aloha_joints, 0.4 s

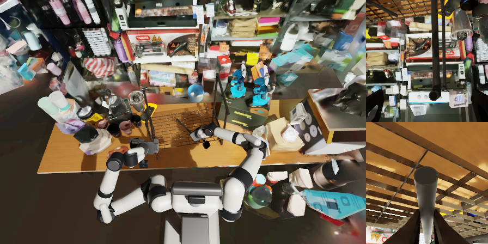R joints -66 30 -81 -92 -95 -37 -16, 458 -6 175, 35 31 -88, -66 75 0, 13. L joints 38 71 116 -142 21 -69 -87, 280 246 477, 77 -1 -64, 2 100 1, 89. Camera -144 29 1389, 50 3 -86, 2 -100 -2
[0.665, 1.248, 2.027, -2.482, 0.366, -1.200, -1.518, 0.99, -1.158, 0.529, -1.413, -1.607, -1.659, -0.653, -0.286, 0.14]

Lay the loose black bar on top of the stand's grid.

[0.665, 1.248, 2.027, -2.482, 0.366, -1.200, -1.518, 0.99, -1.126, 0.496, -1.386, -1.559, -1.697, -0.676, -0.262, 0.00]
